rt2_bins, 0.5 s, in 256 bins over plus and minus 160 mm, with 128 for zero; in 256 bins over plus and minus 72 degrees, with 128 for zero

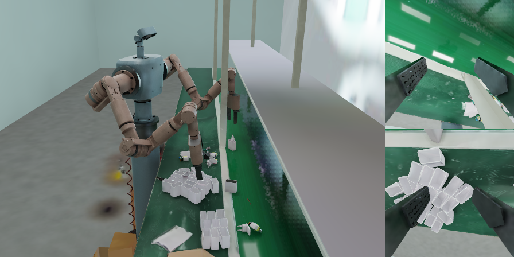R 479 -376 130, 9 13 -99, 34 -94 -9, 70. L 440 422 130, 6 0 -100, 67 -75 4, 82. Camera 942 -1739 873, -32 88 -34, 94 34 0

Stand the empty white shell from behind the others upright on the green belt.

0 167 163 125 138 111 179 42 128 128 128 128 128 128 1
